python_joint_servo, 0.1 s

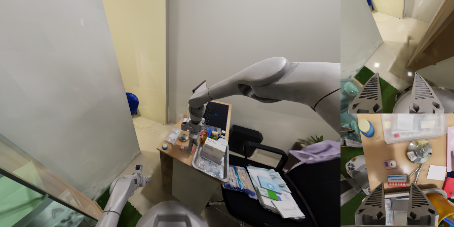R joints 56 -13 -138 -75 101 -56 18, 516 -150 39, -4 -6 -100, 82 -57 0, 92. L joints 68 1 0 -101 -1 56 1, 416 237 -217, 46 1 -89, 0 -100 -2, 119. Base. Camera 49 24 642, 84 0 -54, 0 -100 1
right.servo_j([0.976, -0.233, -2.415, -1.303, 1.757, -0.986, 0.309])
right.gripper.move(0.092)
left.servo_j([1.190, 0.015, 0.003, -1.771, -0.011, 0.969, 0.014])
left.gripper.move(0.119)
base.move(0.000, 0.000, 0.000)

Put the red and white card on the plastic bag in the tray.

right.servo_j([0.971, -0.233, -2.416, -1.299, 1.756, -0.982, 0.307])
right.gripper.move(0.094)
base.move(0.000, 0.000, 0.001)
